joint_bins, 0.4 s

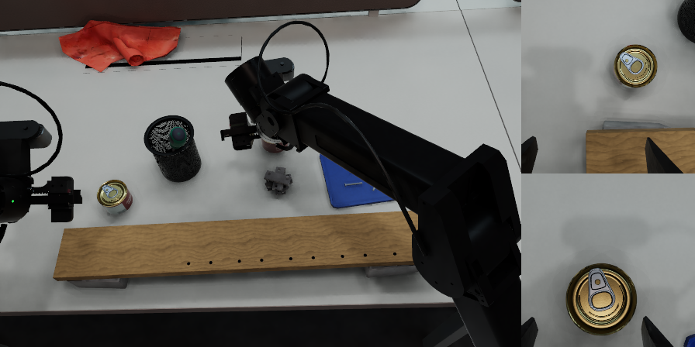R joints 38 135 118 -42 17 25, 474 27 68, 55 10 -83, 17 -99 -1, 66. L joints 14 65 56 -48 6 10, 292 352 143, 48 0 -88, 1 -100 1, 66. Camera -3 -10 691, 53 7 -85, 3 -100 -7

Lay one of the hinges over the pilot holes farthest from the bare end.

145 124 125 97 152 196 167 128 128 128 128 128 128 193
